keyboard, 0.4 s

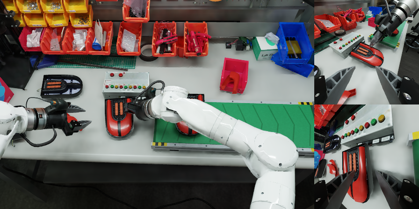R -129 910 571, -55 74 38, 82 57 5, 50. L -294 842 517, 68 61 40, 50 0 -86, 49. Camera 965, -3 83 56, 100 4 0

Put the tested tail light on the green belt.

R> a4 f5 w3
